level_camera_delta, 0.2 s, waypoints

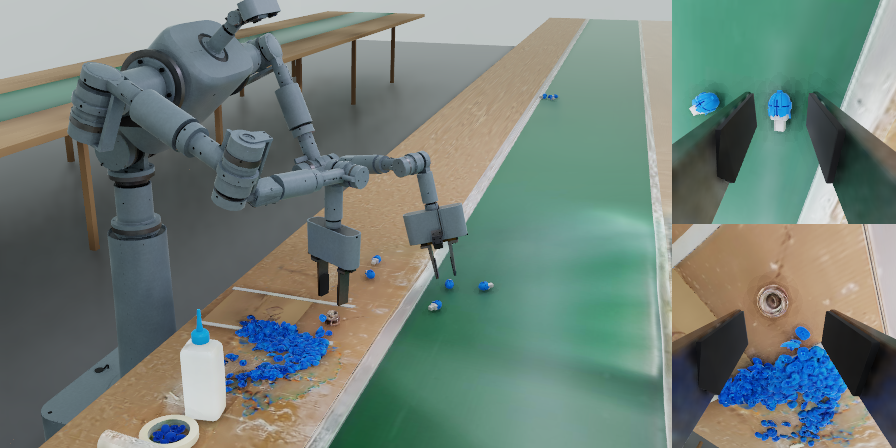R -7 779 1644, -1 100 0, 66 0 -75, 61. L 295 819 1873, 23 96 -18, -96 25 13, 40. Camera 865, 0 34 94, 100 0 0

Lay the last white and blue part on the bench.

R499502501500500500501 L502504500501500500499
